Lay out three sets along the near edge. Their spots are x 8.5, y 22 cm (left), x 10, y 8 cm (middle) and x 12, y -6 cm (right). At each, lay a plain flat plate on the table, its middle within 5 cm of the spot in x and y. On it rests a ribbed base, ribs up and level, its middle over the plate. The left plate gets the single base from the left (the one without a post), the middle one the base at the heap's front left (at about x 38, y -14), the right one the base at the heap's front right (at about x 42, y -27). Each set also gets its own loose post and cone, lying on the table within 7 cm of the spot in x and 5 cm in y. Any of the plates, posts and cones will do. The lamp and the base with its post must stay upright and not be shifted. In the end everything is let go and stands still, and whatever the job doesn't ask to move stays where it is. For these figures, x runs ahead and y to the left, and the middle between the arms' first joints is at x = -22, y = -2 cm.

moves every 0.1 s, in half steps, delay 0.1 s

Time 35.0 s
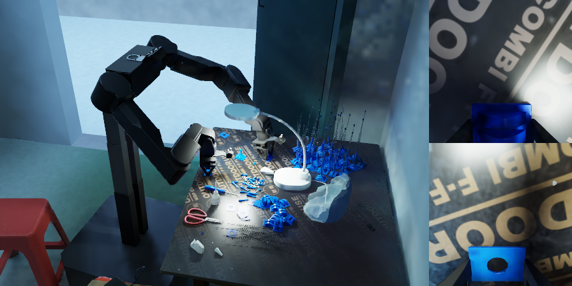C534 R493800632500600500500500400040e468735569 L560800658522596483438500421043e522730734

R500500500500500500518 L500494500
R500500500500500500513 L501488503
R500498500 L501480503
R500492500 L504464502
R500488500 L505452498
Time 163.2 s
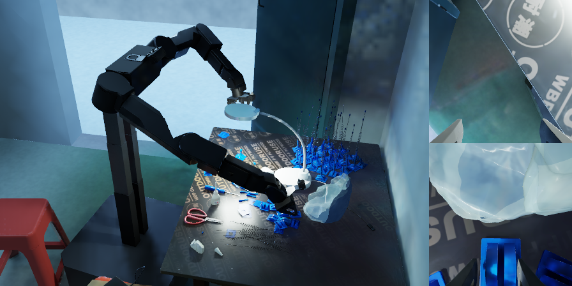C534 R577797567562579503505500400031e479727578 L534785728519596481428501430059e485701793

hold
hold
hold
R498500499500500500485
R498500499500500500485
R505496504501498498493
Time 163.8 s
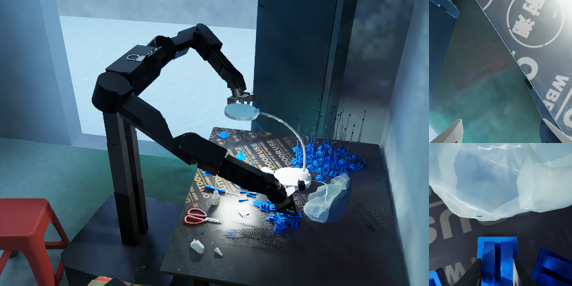C534 R577797567562579502504500400022e479727578 L534785728519596481428501430059e485701793

R504496502499498497494
R496504494499502502494
R500500504500498500494
R503496504500498500504
hold
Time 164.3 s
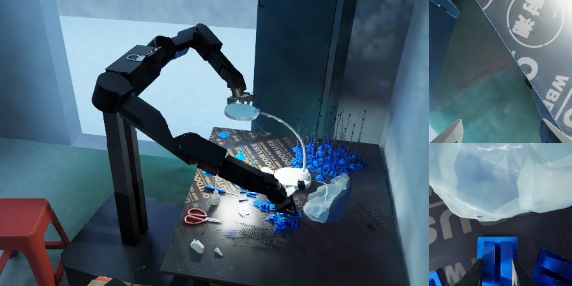C534 R577798567562579503505500400022e479727578 L534785728519596481428501430059e485701793

hold
R498504495
R497504496
R496504498e495504496
R503498508
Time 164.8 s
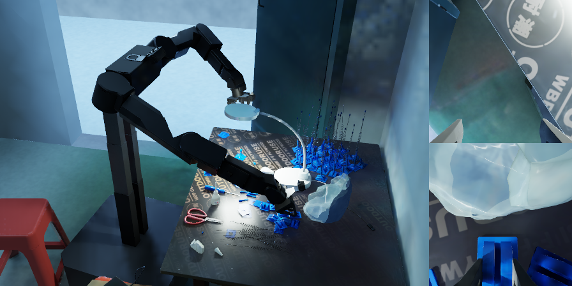C534 R577798566561579502504499400022e479726578 L534785728519596481428501430059e485701793

R504494506
R504496502
R504496502
Re497504496
R500502504
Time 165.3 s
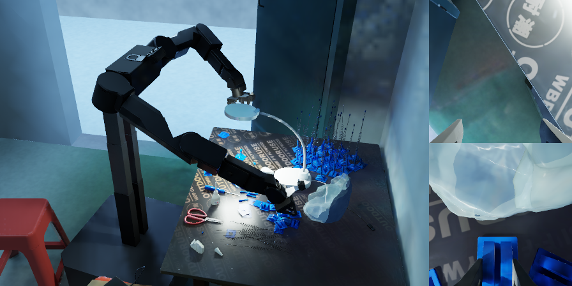C534 R577797565561579501506497400022e479727578 L534785728519596481428501430059e485701793

R505496512506502496500
R500502504
R498504504e502498501
R497502496e503494499
R494504486489498504500
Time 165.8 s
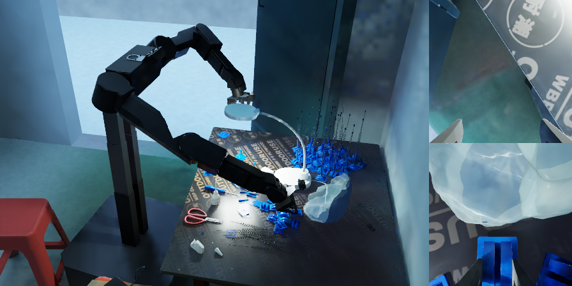C534 R578797567562578504504501400022e479727578 L534785728519596481428501430059e485701793

R500498496
hold
R500500496
R496502494
R496502494
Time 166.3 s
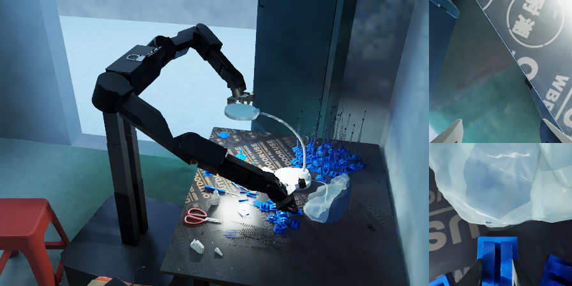C534 R578797568562578503505500400022e479727578 L534785728519596481428501430059e485701793

R498500495
R498502495
R498502495
R498502495
hold
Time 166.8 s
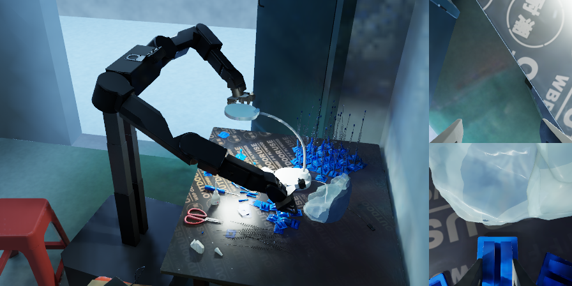C534 R578797568562578503505500400022e479727578 L534785728519596481428501430059e485701793

hold
hold
hold
hold
hold
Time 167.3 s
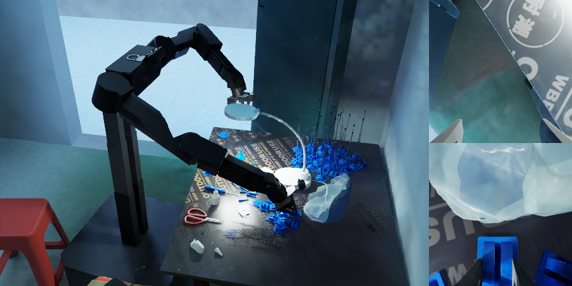C534 R578797567562578503505500400022e478727577 L534785728519596481428501430059e485701793

hold
R500492504
R502484505
R499468506502496501500
R490466502502498505500
R482466500501498507500
R476474504502498510500
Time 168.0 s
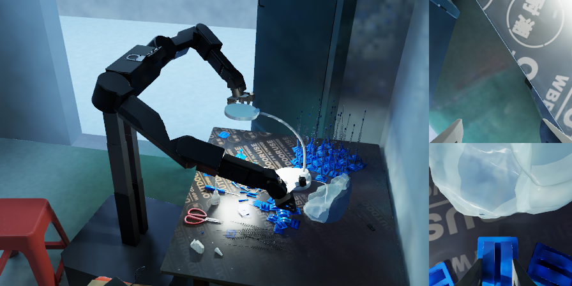C534 R575792566556583501503499400022e475728573 L534785728519596481428501430059e485701793

R484480510502496505500
R488486510502496501500
R487492505502498501500
R482498500504500502500
R483498498503500504500
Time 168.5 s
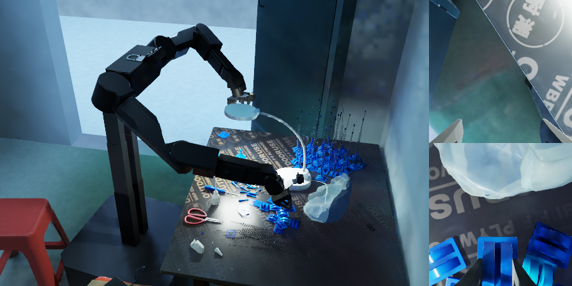C534 R570791567551586502505499400022e471729568 L534785728519596481428501430059e485701793

R485496499
R488494501502500501500
R489496499
R496496500
R498494499
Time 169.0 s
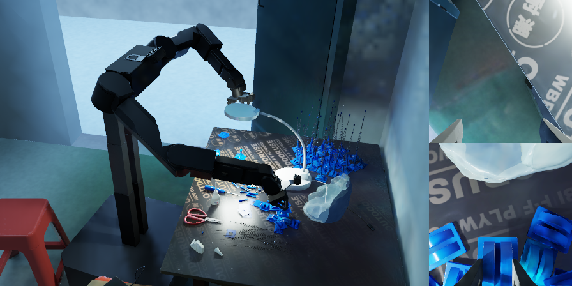C534 R568791567548588502505499400022e468730566 L534785728519596481428501430059e485701793

R498494499
R499494497
R497496496
R497498496
hold
